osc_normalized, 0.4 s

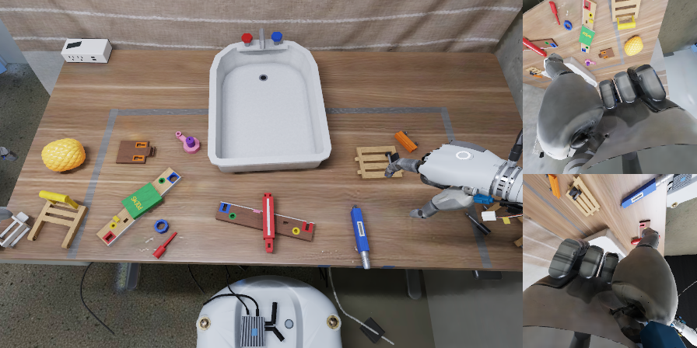R 418 -267 245, 6 18 -98, -91 -40 -13, 74, tips -59 -122 235, -56 -209 235, -20 -142 134, 1 -143 131, 21 -149 123. L 398 448 329, 4 -30 -95, 96 27 -5, 95, tips -77 114 218, -82 228 216, -32 149 122, -11 151 120, 9 156 112. Camera 158 9 845, 46 1 -89, -1 -100 -1

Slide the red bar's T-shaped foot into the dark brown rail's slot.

[0.031, 0.267, -0.149, -0.085, -0.072, 0.264, -0.53, 0.000, 0.000, 0.000, 0.000, 0.000, 0.000, 0.000, 0.000, 0.000, 0.000, 0.000, 0.000, 0.000, 0.000, 0.000, 0.000, 0.000, 0.000, 0.000, 0.000, 0.000, -1.00, 0.000, 0.000, 0.000, 0.000, 0.000, 0.000, 0.000, 0.000, 0.000, 0.000, 0.000, 0.000, 0.000, 0.000, 0.000]
